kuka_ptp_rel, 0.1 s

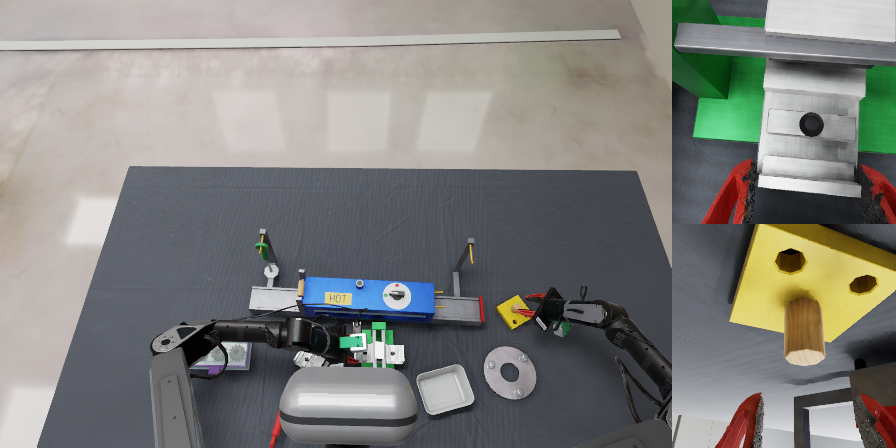R joints 17 106 -94 -153 41 -58, 446 -490 78, 37 44 -82, -77 64 -1, 42. L joints -13 153 -61 33 56 -5, 330 -22 59, 2 -58 -82, -100 -1 -1, 42. Camera 62 -3 1261, 48 2 -88, -1 -100 -2

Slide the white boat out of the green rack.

R: GRIP(42.4)
L: PTP_REL {A1 0.40, A2 -0.08, A3 0.99, A4 1.02, A5 0.57, A6 -0.98}
L: GRIP(0.0)
